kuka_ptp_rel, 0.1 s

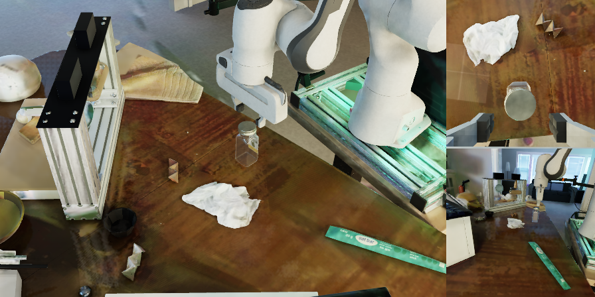R joints -4 -6 -13 -165 -4 158 24, 340 -99 139, 0 0 -100, 13 -99 0, 59. Camera 883 637 855, -40 -63 -67, -84 54 0

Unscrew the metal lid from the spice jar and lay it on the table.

PTP_REL {A1 0.38, A2 1.19, A3 -0.01, A4 0.35, A5 0.59, A6 0.79, A7 -0.20}
GRIP(60.4)
